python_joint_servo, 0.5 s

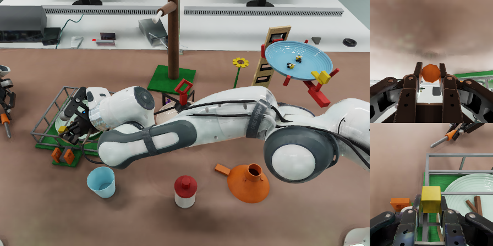R joints 55 77 25 -48 1 175 -31, 361 365 96, 13 80 -58, 99 -16 0, 22. L joints 6 58 18 -72 -21 77 -2, 485 658 27, -68 -39 -62, 52 -85 -3, 23. Camera -134 6 728, 65 -4 -76, -2 -100 3
right.servo_j([0.961, 1.339, 0.441, -0.841, 0.020, 3.054, -0.545])
right.gripper.move(0.022)
left.servo_j([0.108, 1.007, 0.312, -1.260, -0.361, 1.348, -0.041])
left.gripper.move(0.023)

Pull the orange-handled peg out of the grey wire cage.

right.servo_j([0.962, 1.356, 0.448, -0.829, 0.020, 3.060, -0.551])
right.gripper.move(0.000)
left.servo_j([0.108, 1.033, 0.299, -1.230, -0.374, 1.358, -0.032])
left.gripper.move(0.000)
